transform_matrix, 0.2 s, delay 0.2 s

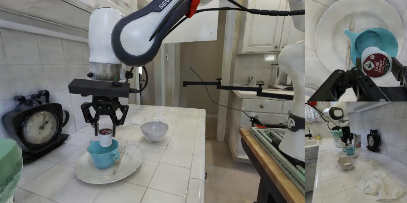R 662 187 119, 12 -2 -99, 95 29 11, 50. Camera 414 579 324, 22 -95 -24, -97 -22 -2
matrix: -0.282 0.952 0.119 0.662 0.958 0.286 -0.019 0.187 -0.052 0.109 -0.993 0.119; gripper: 0.050

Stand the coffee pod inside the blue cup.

matrix: -0.292 0.957 0.000 0.670 0.957 0.292 0.001 0.193 0.001 0.001 -1.000 0.078; gripper: 0.009
